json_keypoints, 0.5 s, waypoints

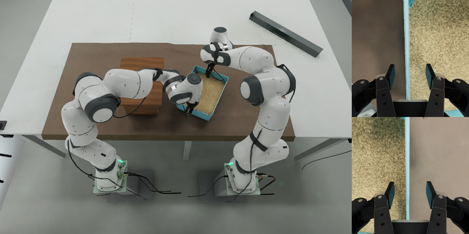R 599 -223 62, -7 4 -100, 91 -41 -8, 52. L 313 -96 64, 7 -4 -100, 90 -42 8, 53. Camera -292 -6 1159, 45 1 -89, 1 -100 0
{"right": {"points": [607.8, -227.8, 181.8, 566.4, -208.6, 65.2, 631.5, -238.2, 59.3]}, "left": {"points": [304.1, -91.9, 183.5, 345.9, -111.7, 66.8, 279.5, -80.6, 60.9]}}

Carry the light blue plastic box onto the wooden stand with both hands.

{"right": {"points": [607.7, -231.2, 187.9, 589.8, -223.2, 69.0, 608.2, -231.7, 67.4]}, "left": {"points": [304.3, -94.4, 187.5, 321.9, -102.4, 68.6, 303.5, -93.9, 67.1]}}
